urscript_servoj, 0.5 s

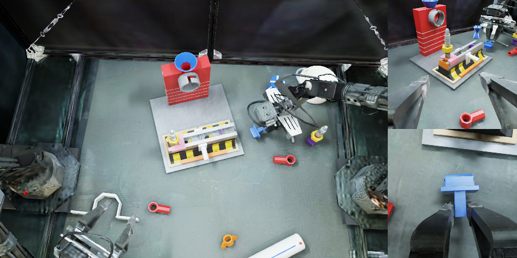R joints -46 6 39 42 41 -102, 175 -167 37, -19 42 -89, 90 43 1, 11. L joints -60 16 31 62 108 -145, -101 197 184, 88 -47 -7, -47 -88 4, 58. Camera -180 24 943, 36 2 -93, 5 -100 0
servoj([-0.8031, 0.1128, 0.6844, 0.7294, 0.7186, -1.7817]) # right
rq_move(208) # right
servoj([-1.0514, 0.2745, 0.5346, 1.0808, 1.8818, -2.5393]) # left
rq_move(8) # left

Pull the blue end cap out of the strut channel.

servoj([-0.8032, 0.1369, 0.7017, 0.7404, 0.7063, -1.8153]) # right
rq_move(255) # right
rq_move(5) # left
